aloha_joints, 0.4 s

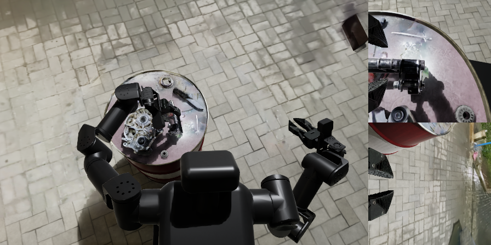R joints 12 -14 -45 -131 16 53 79, 376 -446 213, 76 30 -58, 37 -93 1, 22. L joints -55 41 -60 -76 -26 -51 -67, 445 114 92, -4 -39 -92, -20 90 -38, 54. Camera -19 53 1298, 34 0 -94, -1 -100 -1
[-0.953, 0.709, -1.047, -1.325, -0.446, -0.893, -1.170, 0.57, 0.210, -0.252, -0.793, -2.295, 0.276, 0.917, 1.380, 0.23]

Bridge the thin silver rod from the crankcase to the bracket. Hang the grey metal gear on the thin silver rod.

[-0.887, 0.857, -1.042, -1.486, -0.061, -0.646, -1.446, 0.70, 0.239, -0.278, -0.792, -2.297, 0.215, 0.925, 1.330, 0.23]
